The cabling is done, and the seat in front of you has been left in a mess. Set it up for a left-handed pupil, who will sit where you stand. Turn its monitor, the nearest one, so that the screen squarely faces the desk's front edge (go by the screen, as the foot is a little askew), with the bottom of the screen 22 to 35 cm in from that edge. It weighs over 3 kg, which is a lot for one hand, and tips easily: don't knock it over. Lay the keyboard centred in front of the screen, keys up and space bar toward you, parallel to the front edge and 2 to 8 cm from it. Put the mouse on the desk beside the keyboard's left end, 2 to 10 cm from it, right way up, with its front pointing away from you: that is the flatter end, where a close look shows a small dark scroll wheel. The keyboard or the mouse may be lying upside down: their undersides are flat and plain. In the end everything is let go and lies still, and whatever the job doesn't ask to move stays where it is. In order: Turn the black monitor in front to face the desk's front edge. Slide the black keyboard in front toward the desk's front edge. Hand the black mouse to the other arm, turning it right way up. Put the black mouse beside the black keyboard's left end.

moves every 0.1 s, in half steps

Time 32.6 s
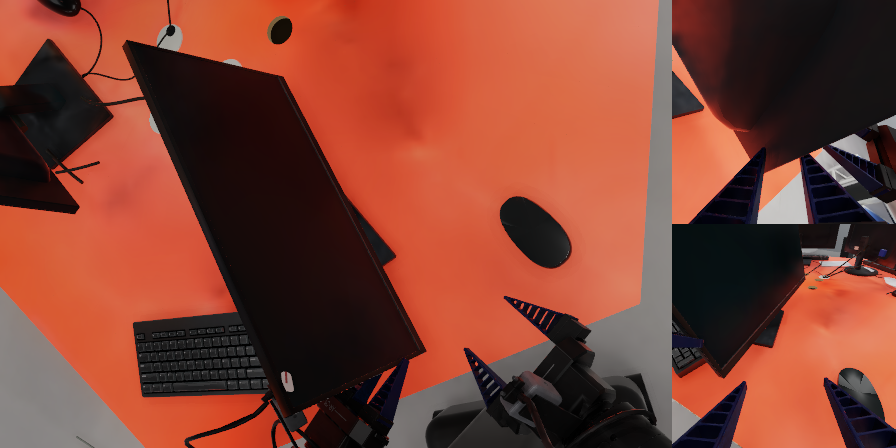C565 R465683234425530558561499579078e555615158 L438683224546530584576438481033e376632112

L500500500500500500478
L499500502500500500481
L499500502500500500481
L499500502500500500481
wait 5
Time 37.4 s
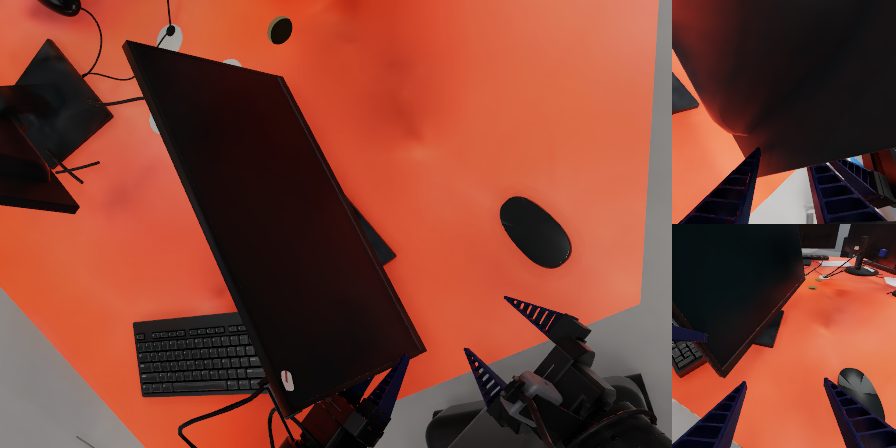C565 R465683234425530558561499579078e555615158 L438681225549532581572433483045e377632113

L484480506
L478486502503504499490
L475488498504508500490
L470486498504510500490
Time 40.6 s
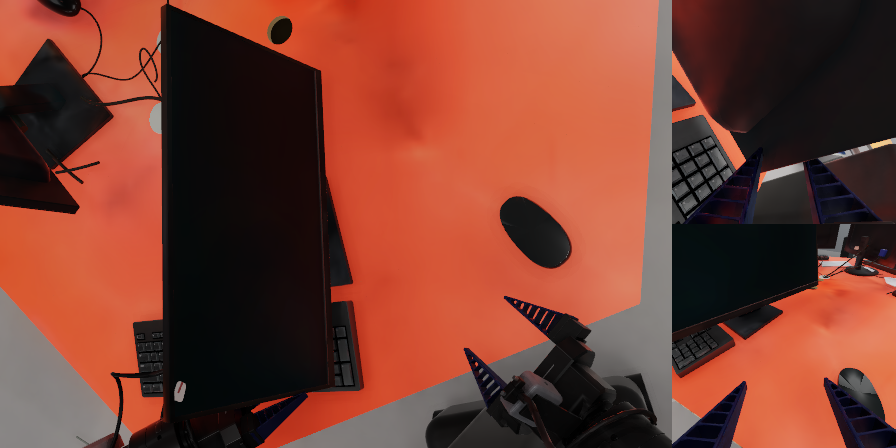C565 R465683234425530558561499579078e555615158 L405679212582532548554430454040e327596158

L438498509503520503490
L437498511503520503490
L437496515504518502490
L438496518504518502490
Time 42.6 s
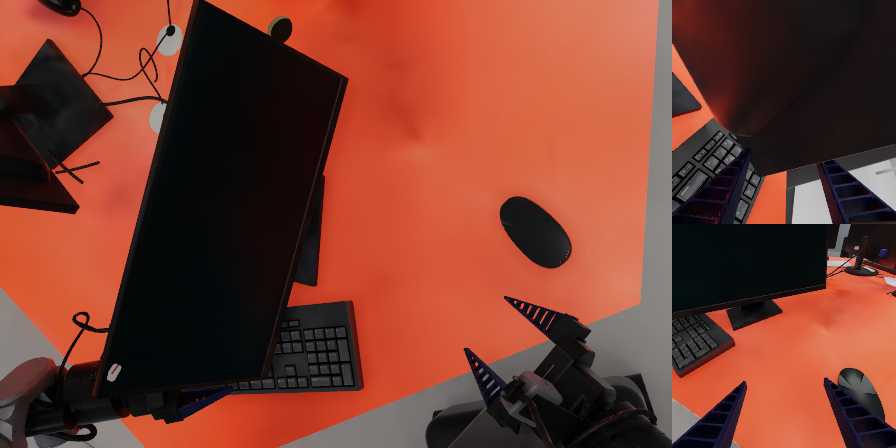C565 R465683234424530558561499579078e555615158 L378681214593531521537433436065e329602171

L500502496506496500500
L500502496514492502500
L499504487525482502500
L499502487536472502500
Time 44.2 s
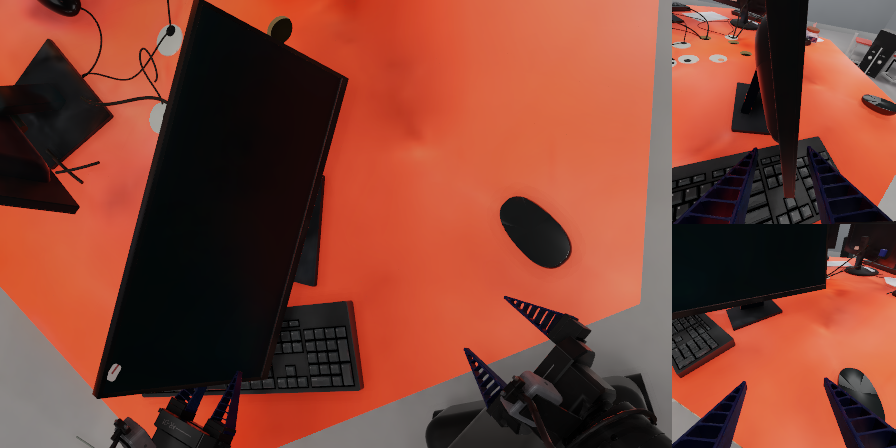C565 R465683234424530558561499579078e555615158 L375679216527534590596479479050e330593139

L503500497
hold
hold
hold
L504498500499500502489
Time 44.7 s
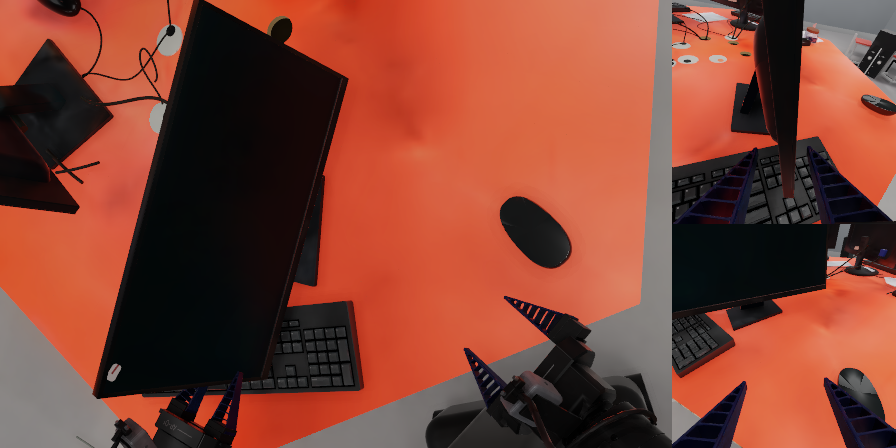C565 R465683234424530558561499579078e555615158 L375679216527534590596480479048e330594139

L507496503499498502489
L509496504497496501484
L509498504498496499488
L508498501500500500476
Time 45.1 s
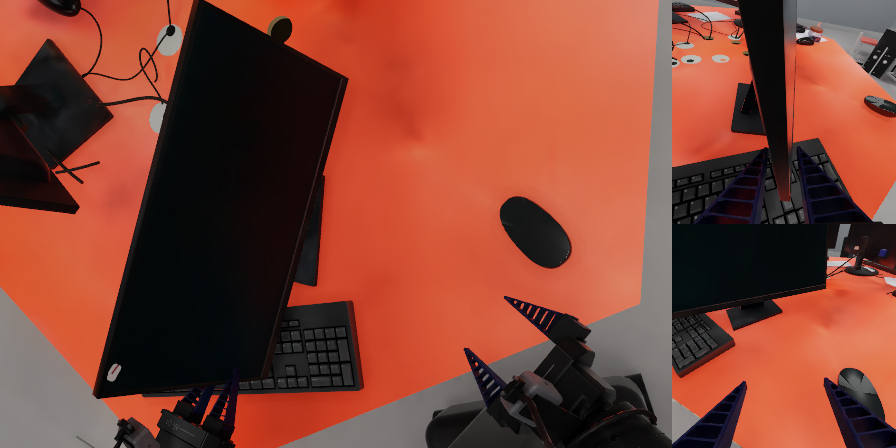C565 R465683234424530558561499579078e555615158 L377678217525535590596480481026e330594138

L504500500500500500481
L502500501500500500490
L502500501500500500495
L502500501500500500495
L502500501500500500495
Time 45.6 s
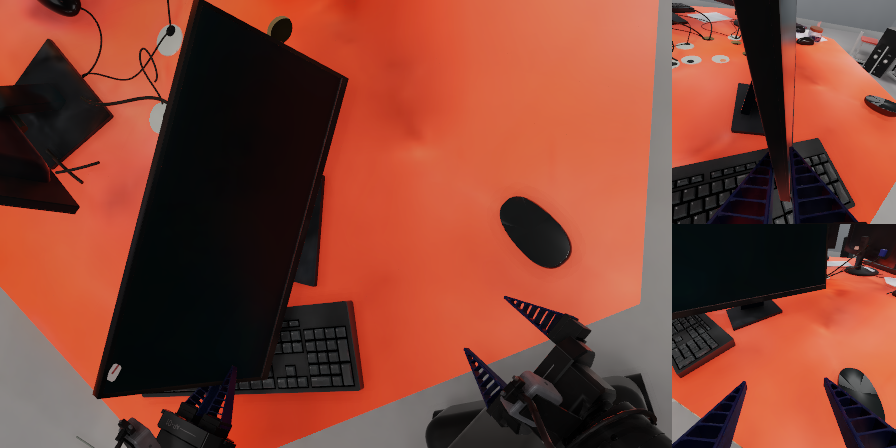C565 R465683234424530558561499579078e555615158 L377678217524535590596481481016e330594138

L502500501500500500484
hold
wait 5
L502498501
L502496501
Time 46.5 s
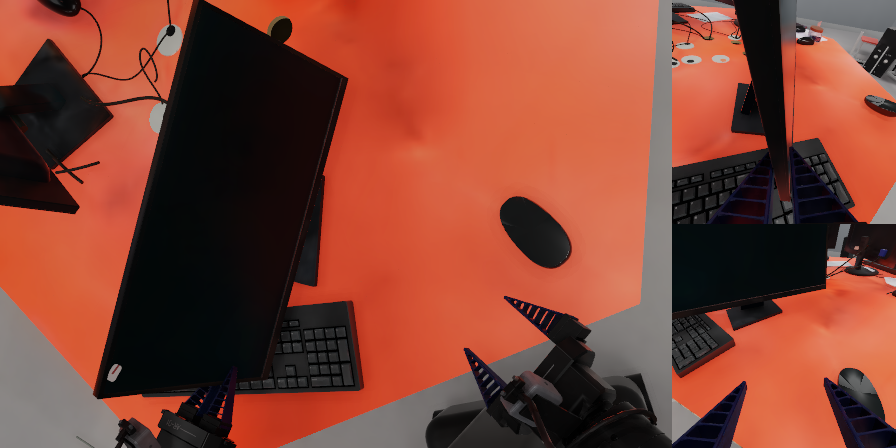C565 R465683234424530558561499579078e555615158 L377678217524535590596481482016e330594138

L502492505498500499490
L501488507496500500490
L498482510
L497480512499500502490
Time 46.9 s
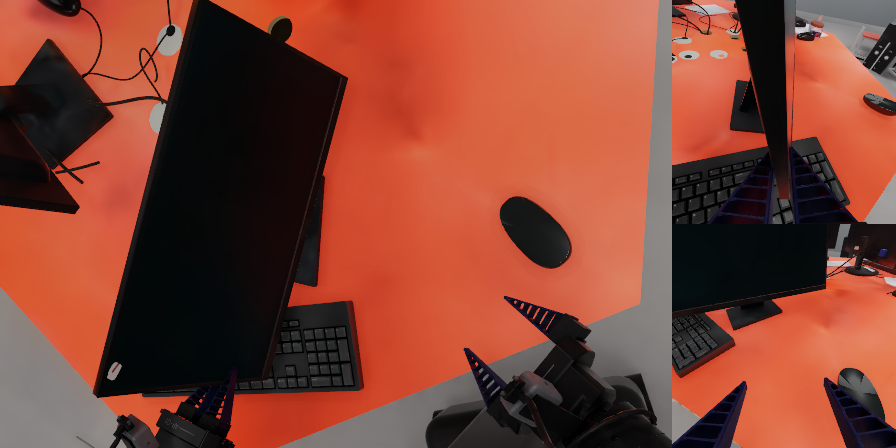C565 R465683234424530558561499579078e555615158 L377677217525539589596480482016e329591139

L493482512499502502490
L489484511
L482488512502506501490
L475490513502508501490
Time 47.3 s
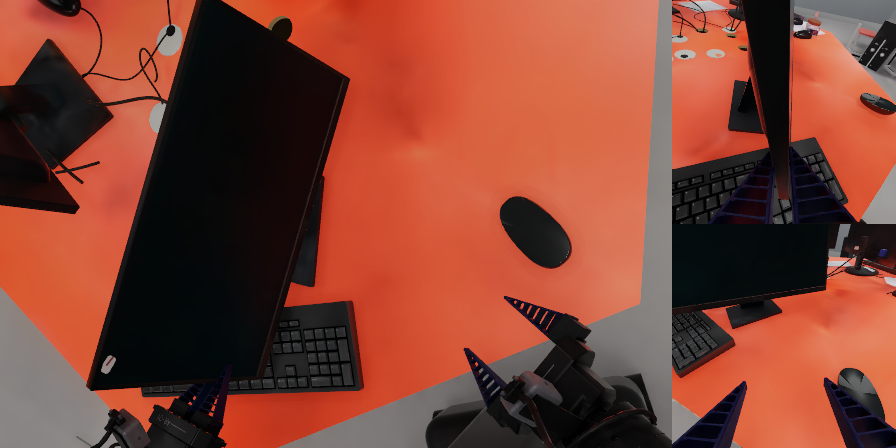C565 R465683234424530558561499579078e555615158 L376676218528540587595479479015e329587141

L464492518503512503490
L460494518503514503490
L472494516505508504490
L486494512
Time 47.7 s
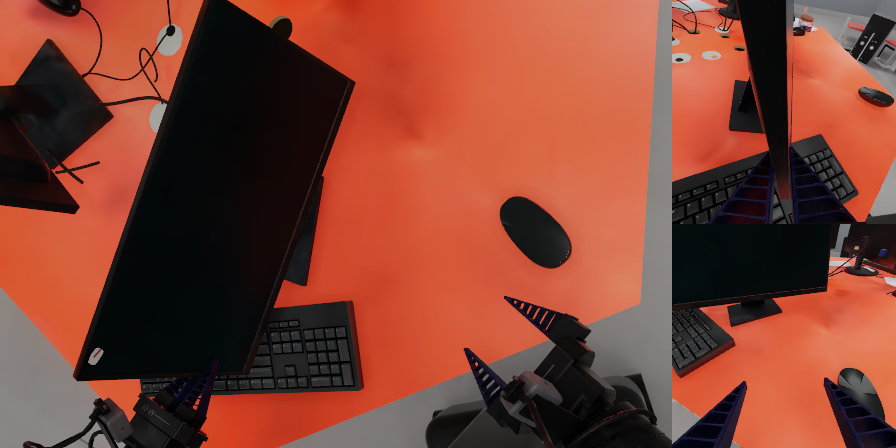C565 R465683234424530558561499579078e555615158 L371676219534540585594480472015e328584144

L494492510
L495492511
L495490511
L495490511
L495490511
L496492509
L496492509
L496492509
L496490509
L496490509
L496492509
L496492509
L496492509
L492492508
L489492506503502499490
L481494505503506499490
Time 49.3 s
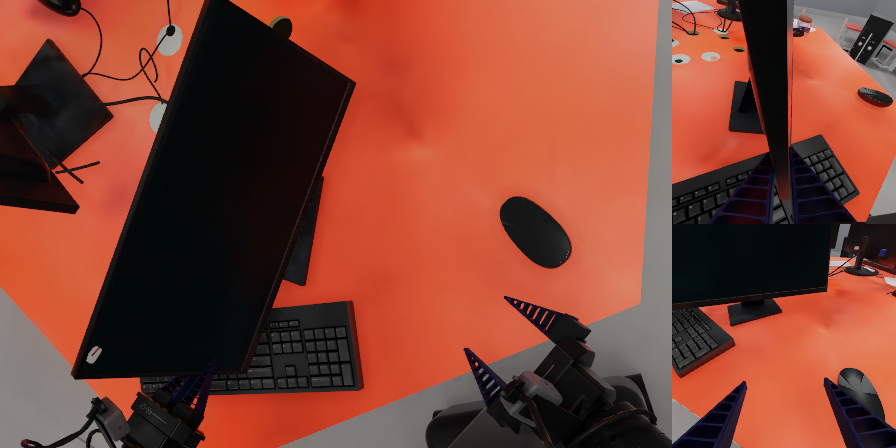C565 R465683234424530558561499579078e555615158 L370676219535539585593479471015e328583144

L473496502504508502490
L465498501501510503490
L459498500501512503490
L450500501501514503490
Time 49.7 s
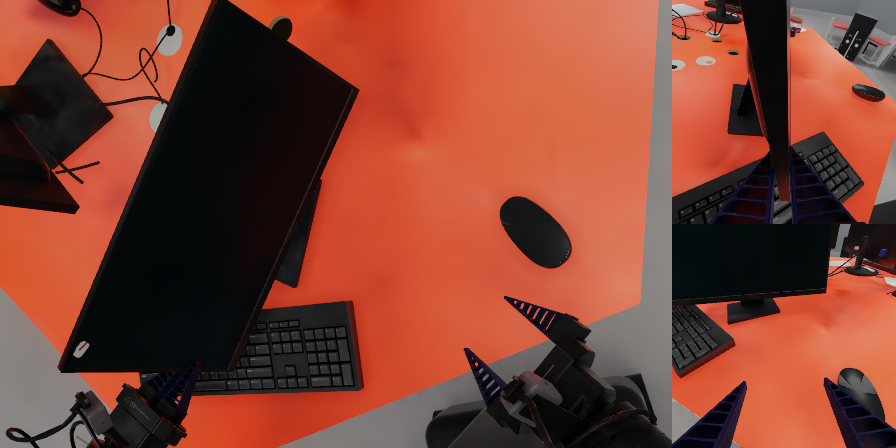C565 R465683234424530558561499579078e555615158 L364675220543538582590479462015e328582146

L445502503499516502490
L441502506500516504490
L440500508500516504490
L440500510499516502490
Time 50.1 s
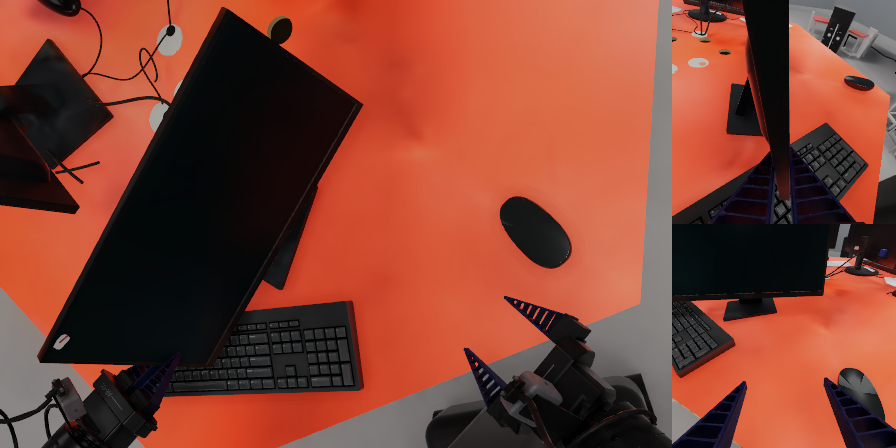C565 R465683234424530558561499579078e555615158 L355675221554538575584479451014e327584148

L439502511501516503490
L443500511500514504490
L447500513500512504490
L454500511500510504490
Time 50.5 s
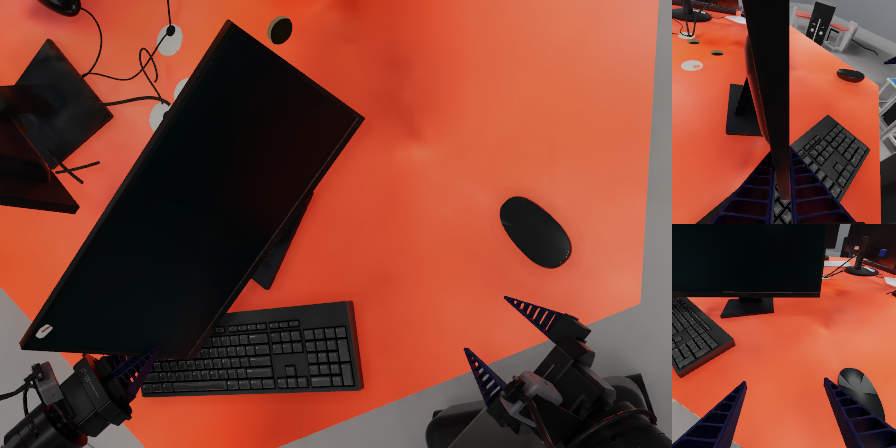C565 R465683234424530558561499579078e555615158 L346675223562538569578479441014e327590151

L459500511500506504490
L465500507501504503490
L468502504501502503490
L476506501502500501490
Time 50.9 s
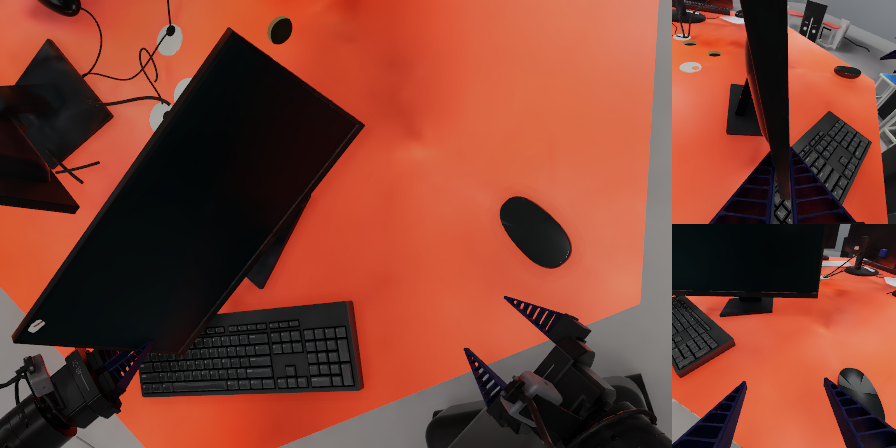C565 R465683234424530558561499579078e555615158 L343676224565537566575479437014e327595154

L481508499
L484508498
L484508498502498501490
L486508498
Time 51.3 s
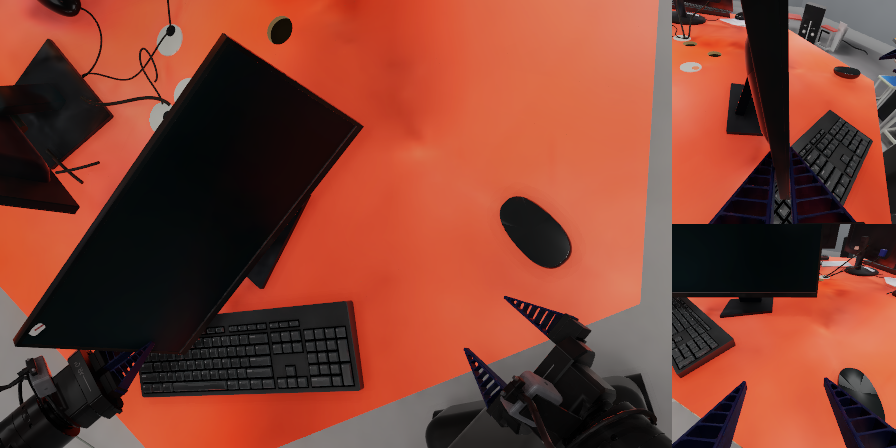C565 R465683234424530558561499579078e555615158 L342677224566535567575479437014e327598155

L486506498
L486506498499498502540
L486504498498498504540
L493504497499498502531
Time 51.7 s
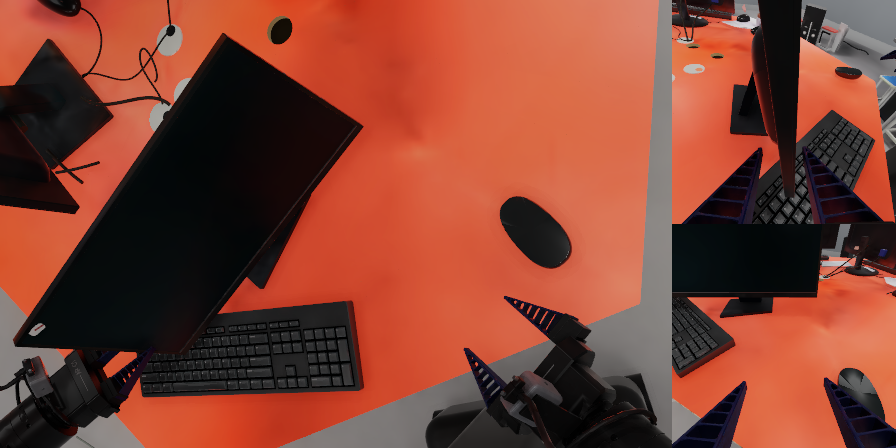C565 R465683234424530558561499579078e555615158 L340677224565535567575480437046e328599155

L499506497499498502512
L498508495
L498504495
L498504495
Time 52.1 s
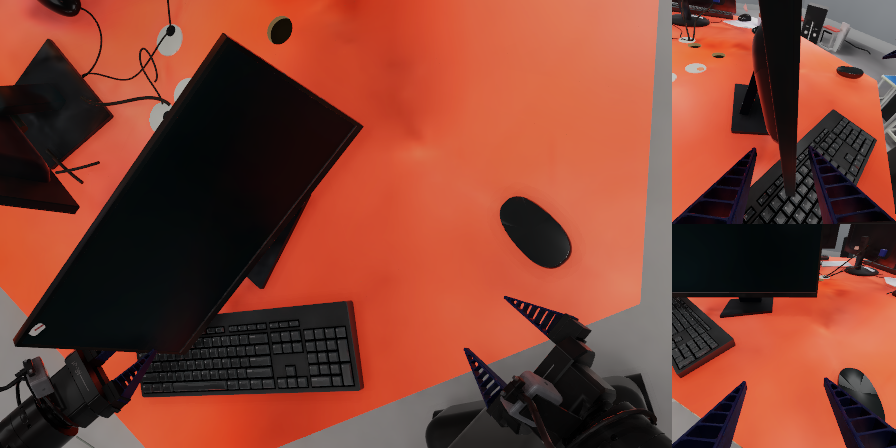C565 R465683234424530558561499579078e555615158 L340678224565535568576481437053e328599155

hold
hold
hold
L500498500502494501500
L498498499504488502500
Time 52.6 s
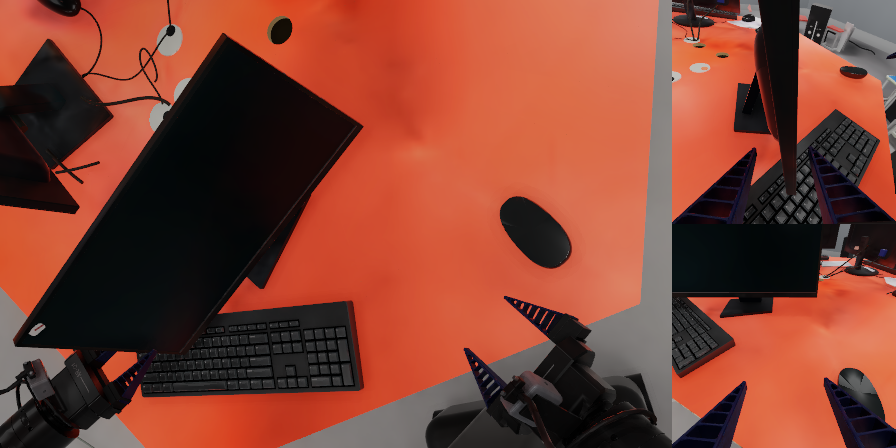C565 R465683234424530558561499579078e555615158 L339678224562535570578482440053e327597153

L500496496506476502500
L499494493507464503500
L505492489507460505500
L506492492505458509500
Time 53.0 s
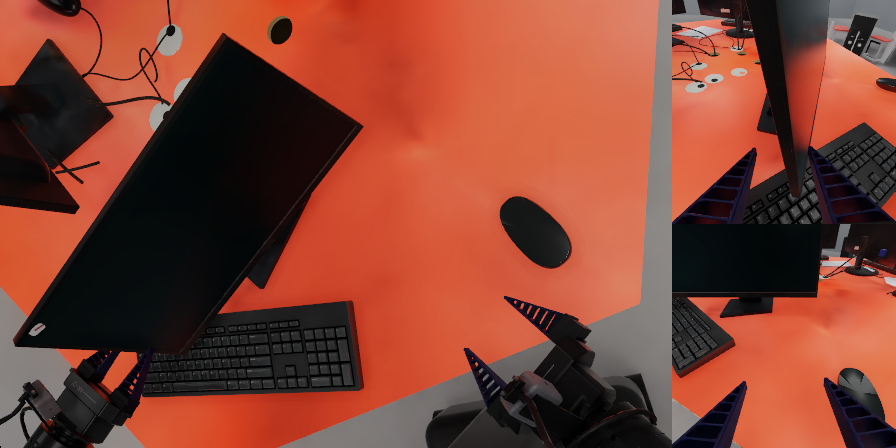C565 R465683234424530558561499579078e555615158 L337676223538533586592491463053e328590146

L508490497501460509500
L509490499499464508500e506468474
L510490502500474506500e507484479
L509494499501482503500
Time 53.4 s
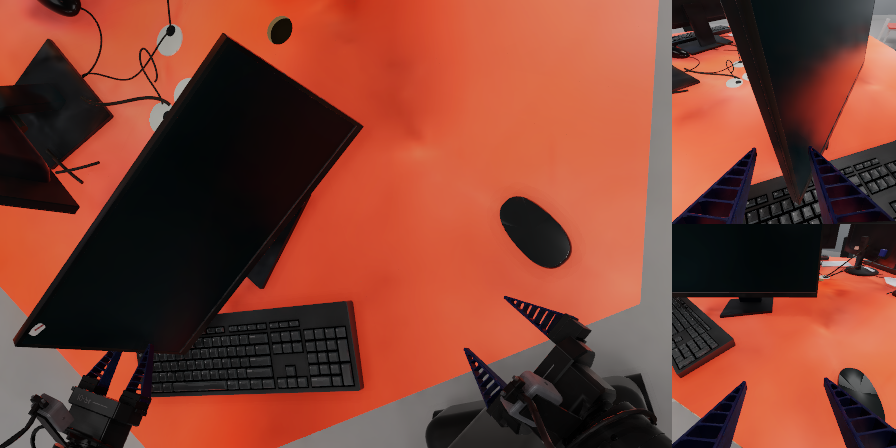C565 R465683234424530558561499579078e555615158 L337674223514535593599498486053e329584141

L504496502501492503500
hold
hold
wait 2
L505502504500498500500
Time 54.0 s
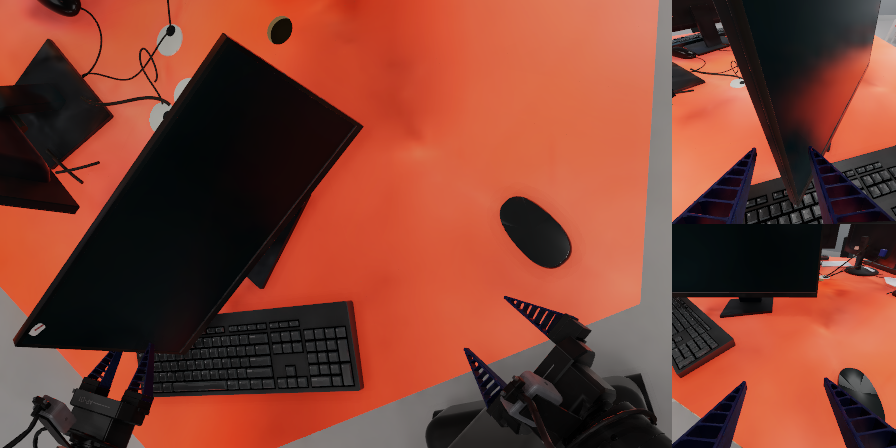C565 R465683234424530558561499579078e555615158 L338674224512535593599498488053e329584141

L510504508498496499500
L513504510498496499495
L512502512499496502495
L508502506500496500479
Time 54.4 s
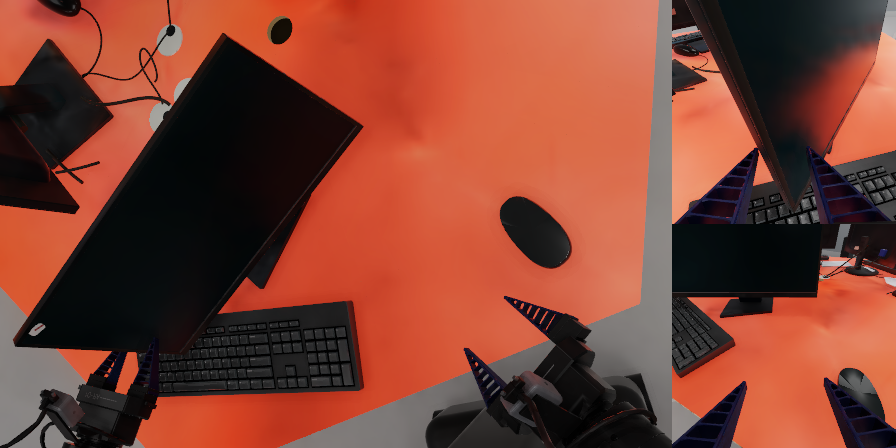C565 R465683234424530558561499579078e555615158 L340675225509536593600499491045e329584141

L504500502501500498481
L500500500500500500490
L500500500500500500495
L500500500500500500495
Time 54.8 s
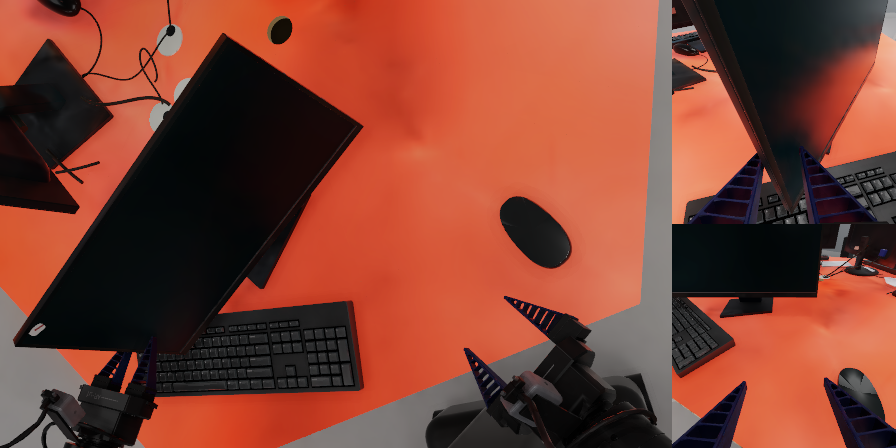C565 R465683234424530558561499579078e555615158 L340675225509536593600499491036e329584141

L500500500500500500495
L500500500500500500464
hold
hold
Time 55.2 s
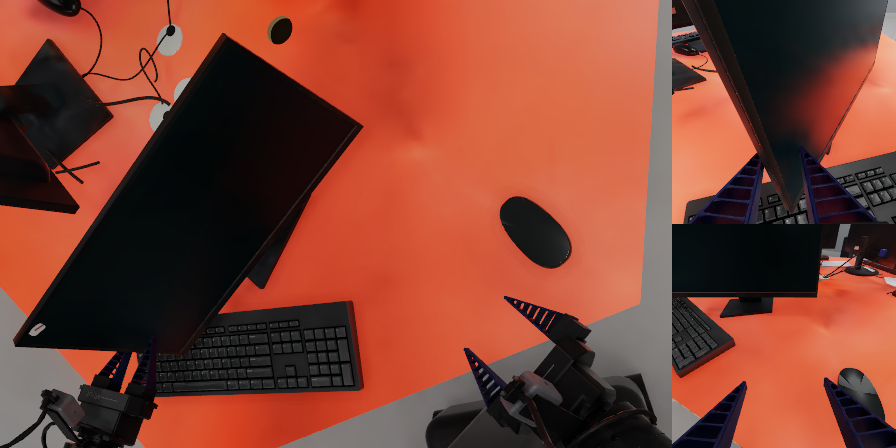C565 R465683234424530558561499579078e555615158 L340675225509536593600498491036e329584141

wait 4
L501498503
L501496503
L502492505497500501490
L504488506
L502482510498502504490
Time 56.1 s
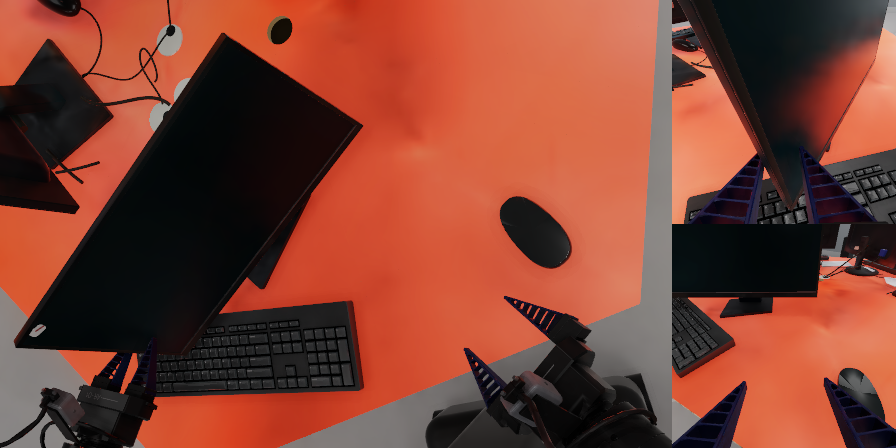C565 R465683234424530558561499579078e555615159 L340675225508539592600499491035e329582142

L501480513
R491502496496500500500 L496480516
R481504494489500500500 L491482516502502501490
R459506489480498500500 L483484521504504502490
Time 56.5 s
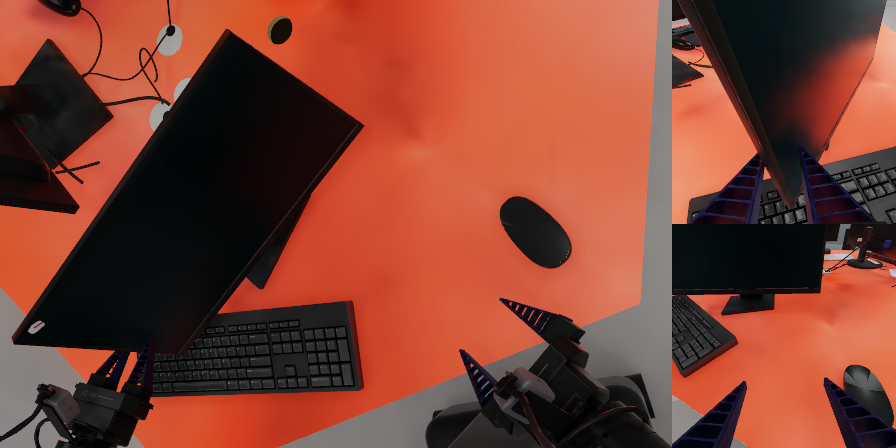C565 R462685234425534556561504579078e555616160 L340674226510541591599499489034e328579143

R444508483473496502500 L473484523506504502490
R425508477466496503500 L464486529506506502490
R413512475460496503500 L456486532505508504490
R407508474459494505505 L451486536505508504490
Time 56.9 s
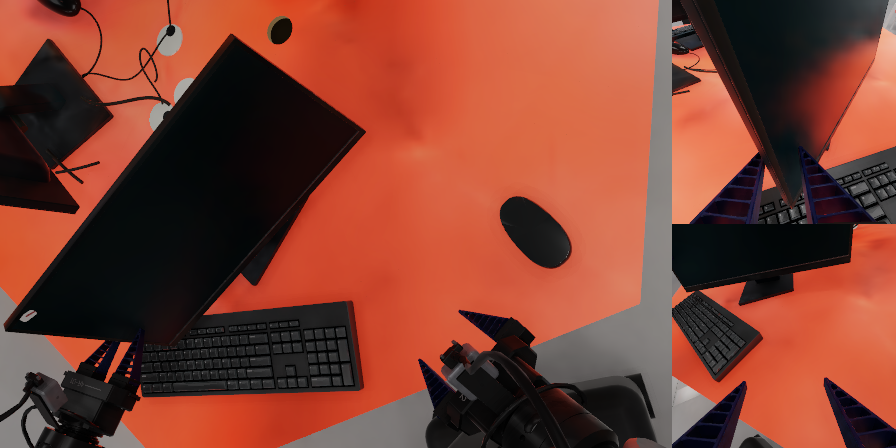C565 R447689229423547543559526576079e554625171 L335674229515541590599499483034e328580144

R407510474460494503505 L445486538506510502490
R408510472460494503500 L444486542506510502490
R407508474459494505500 L443484543505510504490
R410516476458496502500 L445484544505510504490
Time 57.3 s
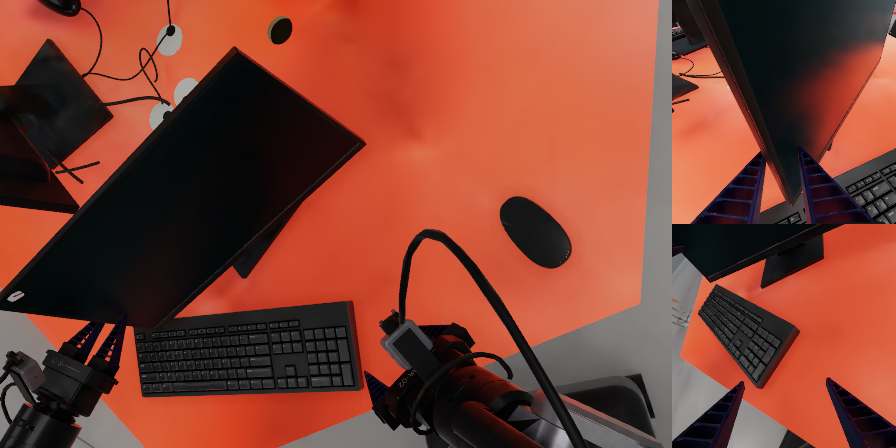C565 R428692223421557524556550566083e544638184 L326674235524541588597499475032e327585146

R412516477459496500500 L444484546506510502490
R423520477465496501500 L449488544504510502490
R433526483471496503500 L450488542505508504490
R456530486478496502500 L456488538505504504490
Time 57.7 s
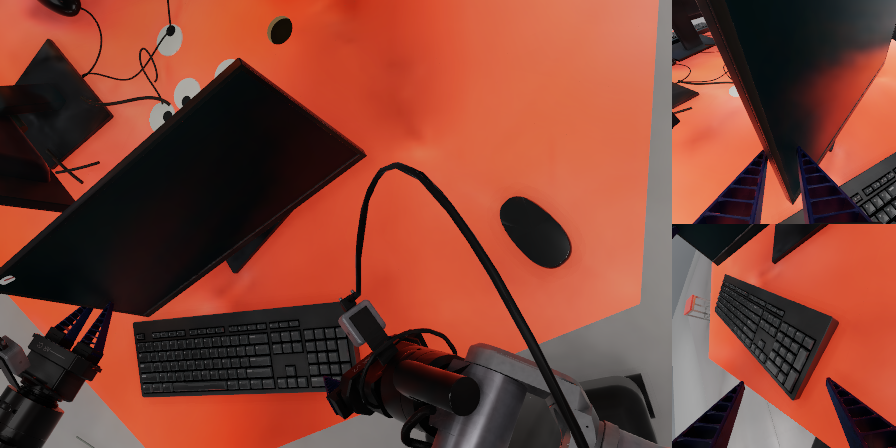C565 R413696218420560507554566553083e531647194 L321673239530540586595498468030e327589149

R500500500500500500500 L500500500500500500470
R500500500500500500500 L500500500500500500471
R493504497 L516506494497508492472
R495504502 L508502508501504498474
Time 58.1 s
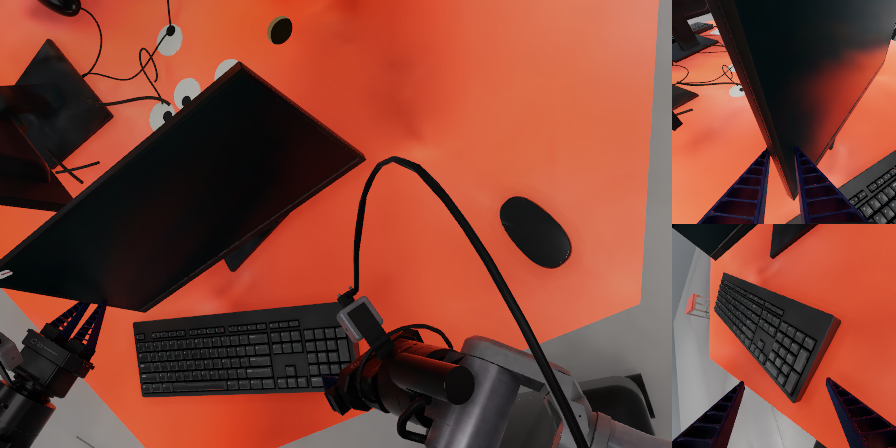C565 R413697218420560506554567552083e530647195 L319673239531541586594498467026e327591150

L509500504501502498474
L507498503501502498474
L515500495
L515500495
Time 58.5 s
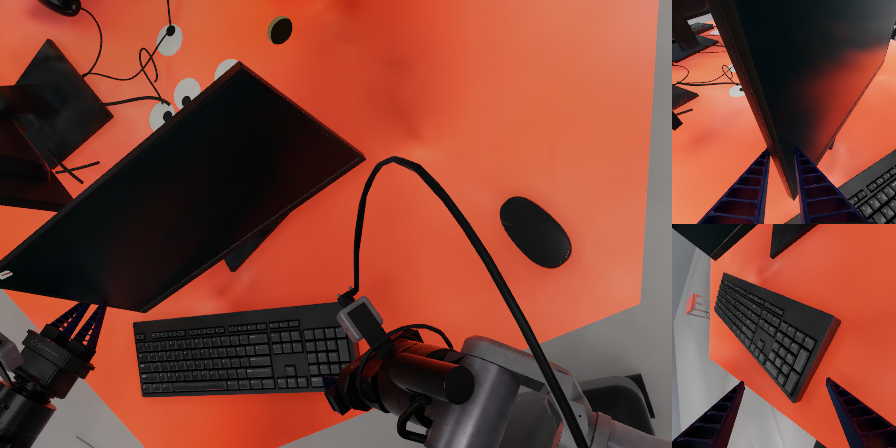C565 R413697218420560506554567552083e530647195 L319673239531541586594499467026e327591150

L514500497
L513500501
L513500501
L513500501
L513500501
L513500501501502498521
L513500501501502498521
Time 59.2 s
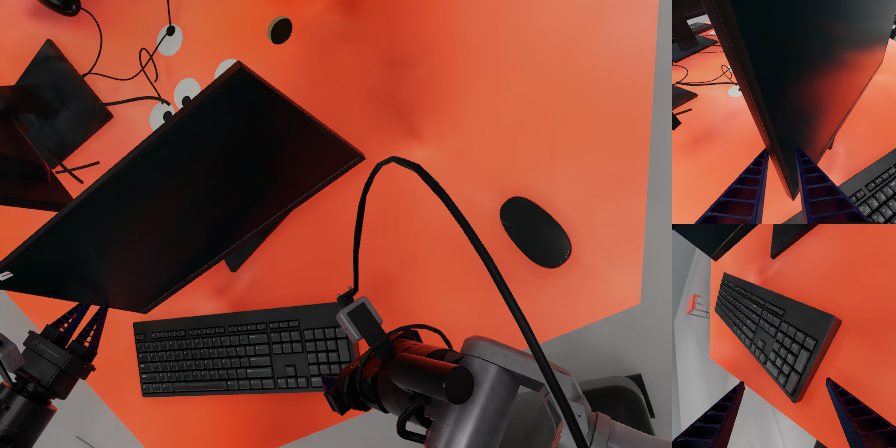C565 R413697218420560506553567552083e530647195 L320673239532541586594498466036e327591149

L511500500501502498516
hold
hold
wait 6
L501502503502498501500
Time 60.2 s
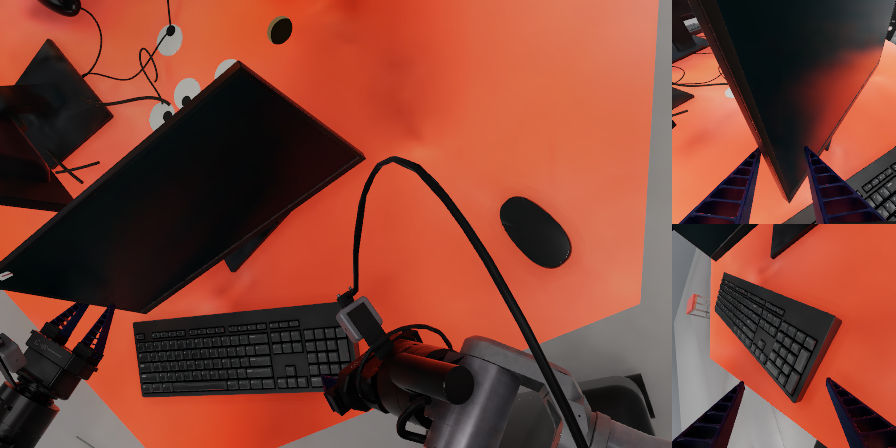C565 R413697218420560506553567552083e530647195 L321673239532540586594498466045e327591149

L502504505503498503500
L503508508503496503500
L504508510505494504500
L505508509505496504500
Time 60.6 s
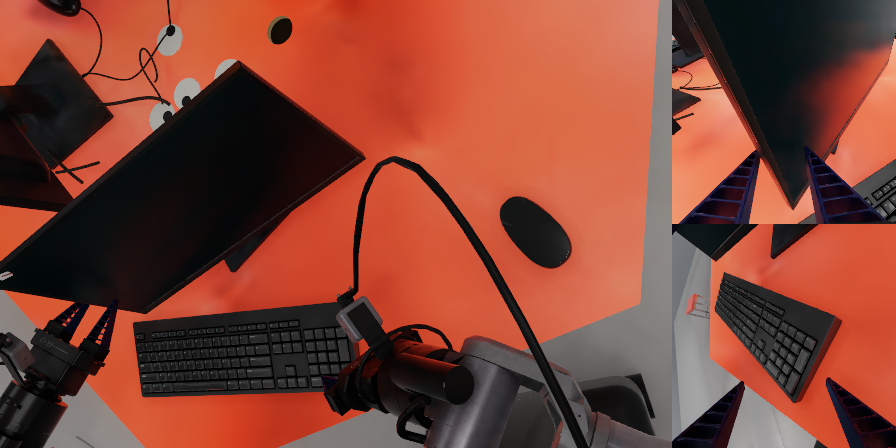C565 R413697218420560506553567552083e530647195 L321674241528538588595503468045e327592149

L504508506
L500504504502498501489
L499500502499498502489
L500500500500500500494
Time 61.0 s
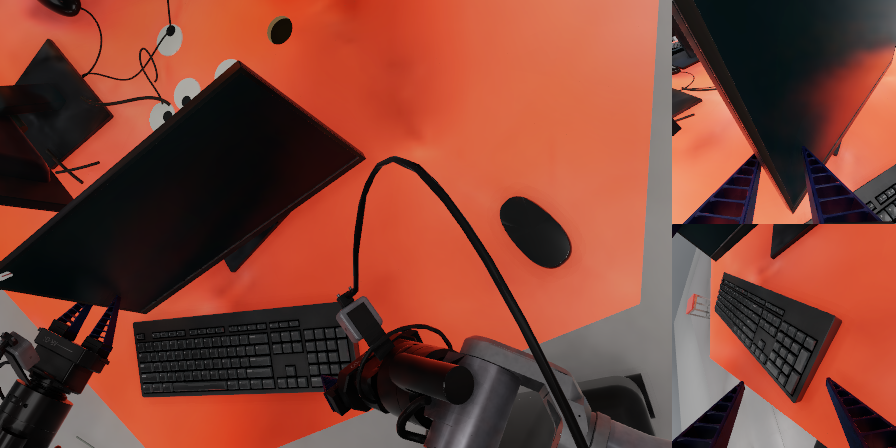C565 R413697218420560506553567552083e530647195 L322675241527538589595504469040e327593148

L500500500500500500494
L500500500500500500494
L500500500500500500460
hold
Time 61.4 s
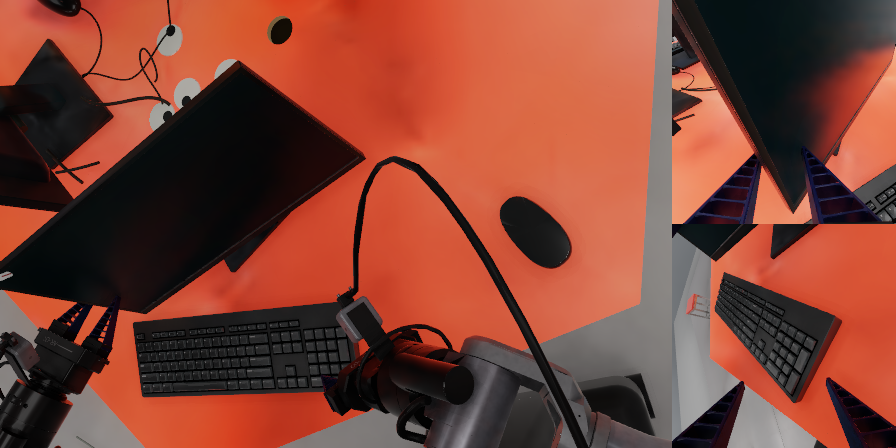C565 R413697218420560506553567552083e530647195 L322675241527538589595504469040e327593148

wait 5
L501498503
L501496503
L505492504497500503490
L507488505
L508484508500500504490
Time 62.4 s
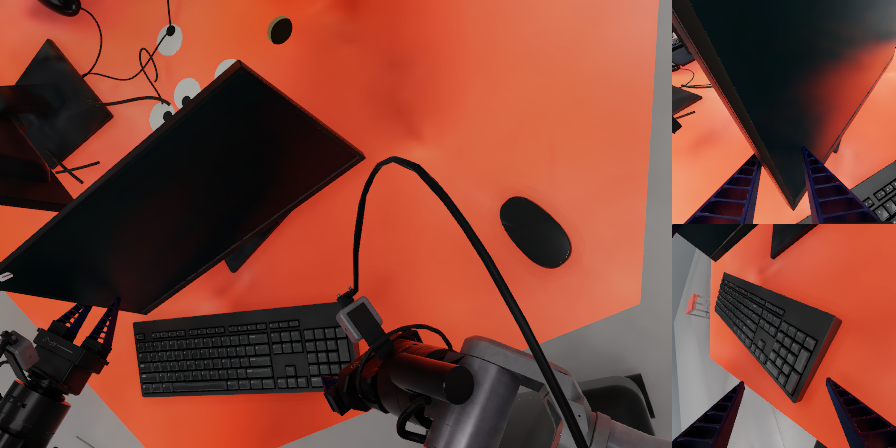C565 R413697218420560506553567552083e530647195 L322675241526540588595505470040e327590148

L508480512
L505480515501502503490
L501480518500504500490
L496482526502506501490
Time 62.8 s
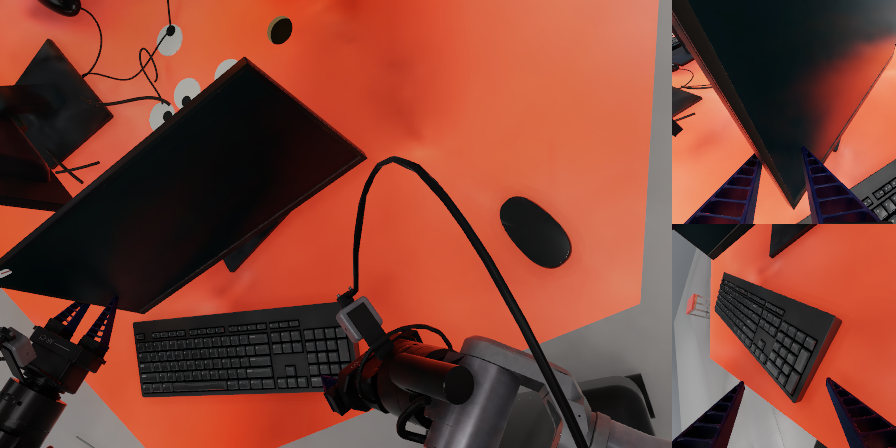C565 R413697218420560506553567552083e530647195 L322673242527543586595505468039e327589149

L489484532504508502490
L483484536504510500490
L482484538504510500490
L484486532506506500490
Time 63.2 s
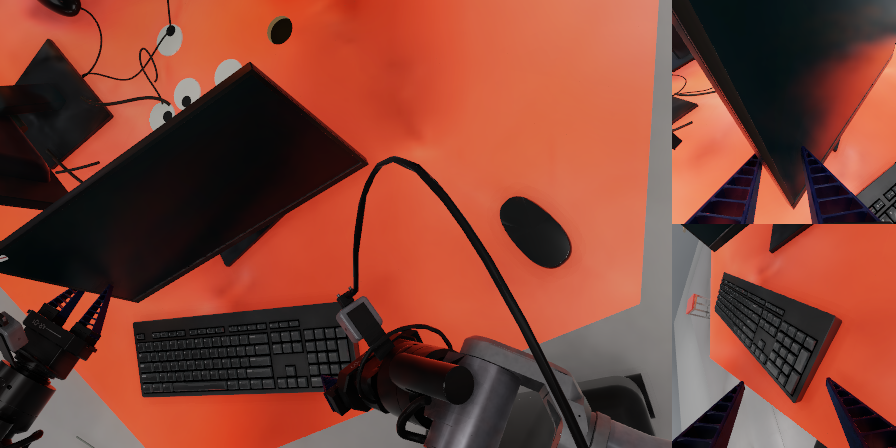C565 R413697218420560506553567552083e530647195 L319673246532543584592505462039e327593153

L485488526506504500490
L489494517505502498490
L491496511506500496490
L492498508506500496490
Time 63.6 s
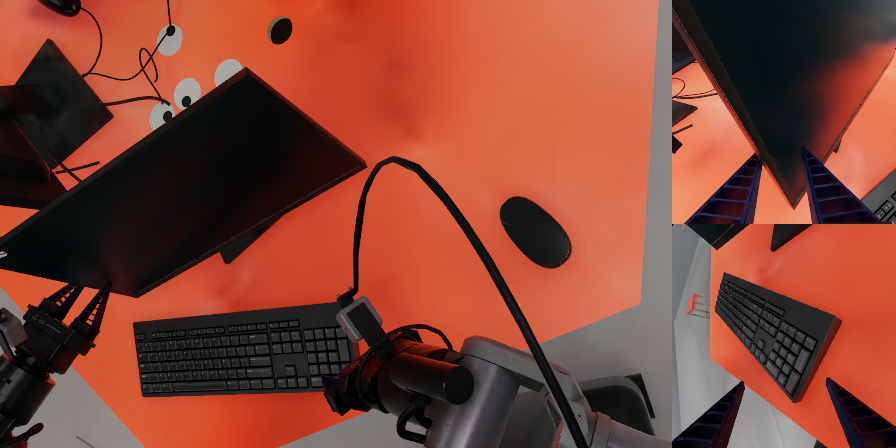C565 R413697218420560506553567552083e530647195 L318675247535540585592505460039e327597155

L492498508
L494496508
L492498508503498499490
L492498508
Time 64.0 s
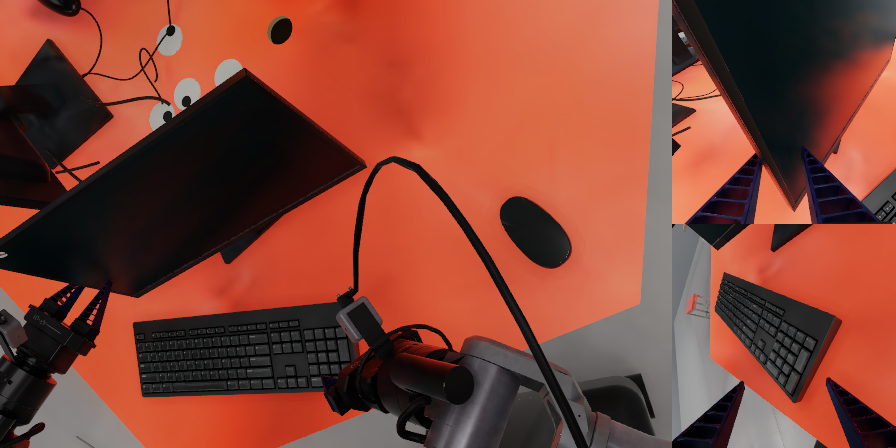C565 R413697218420560506553567552083e530647195 L318675247536538585591504459038e328600156

L492498508
L493498506
L493498506
L493498506
L493498506
L493498506
L493498506
L493498506
L493498506
L493498506
L493498506
L493498506
R498504499 L495498507500496500514
R496506500 L496498505
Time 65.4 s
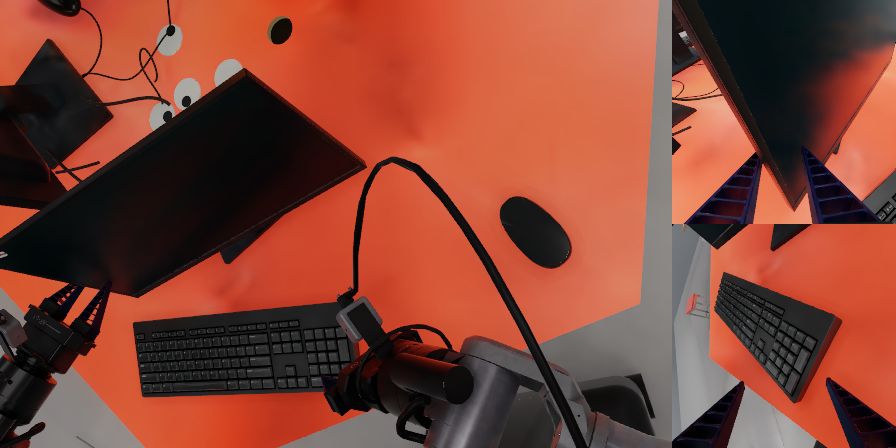C565 R412697218420560505554567552083e529648195 L317675248535538585592504460044e328600156

R496508500498500499500 L495498502500498500513
R493510501 L498498495
R493512501496500500500 L495494487500500500517
R494510500 L491490479500500500517
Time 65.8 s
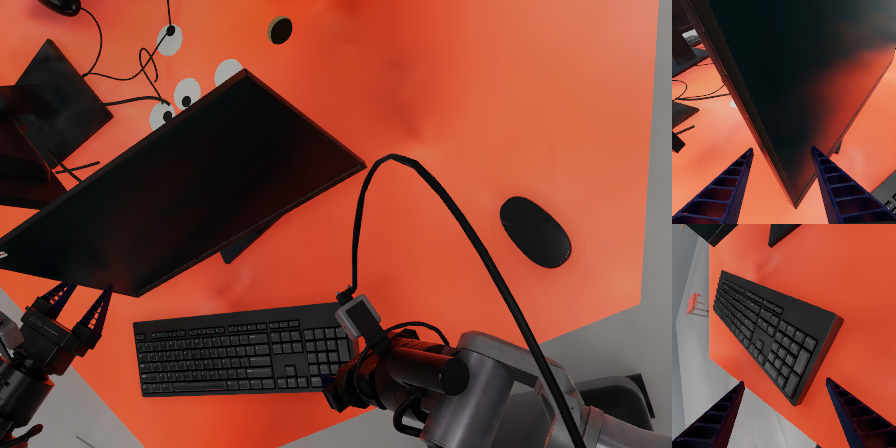C565 R411699218420560504554568550083e528648196 L316674246535538585592504460063e327599155

R495508502 L485492463498498499521
R494506500 L482492454494498498513
R497504501 L480510438485494494512
L480524429479490493507
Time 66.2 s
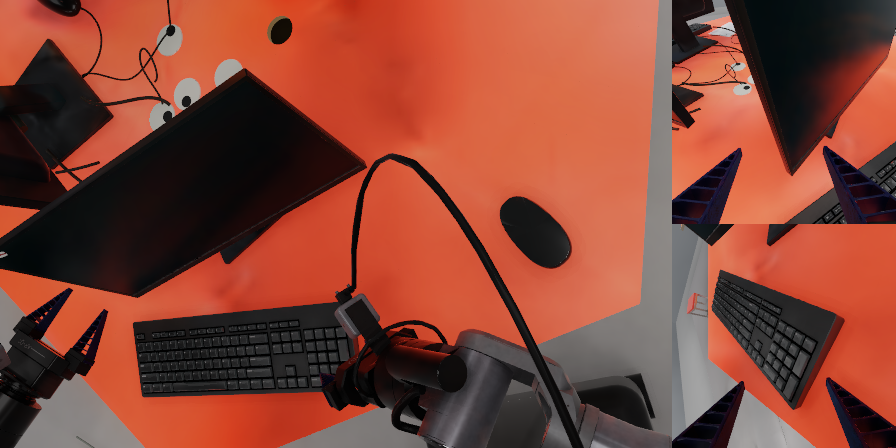C565 R410700218420560504554568550083e527649196 L312674236533543584593499463084e327595152

L484548420470488490505
L484562418462484487500
L485572416460482488500
L487574417460482488500
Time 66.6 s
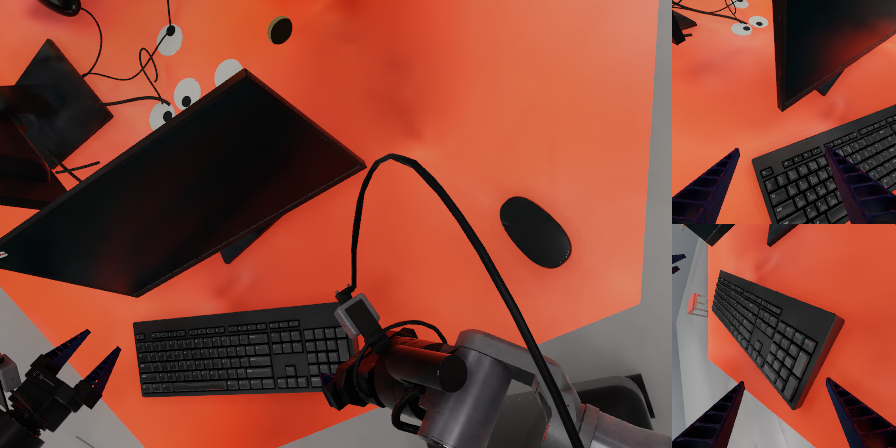C565 R410700218420560504553568550083e527649196 L309687219529561573596482477087e327592150

L491574429463486489500
L491568444471488492500
L493556465481490494500
L495548476486494496500
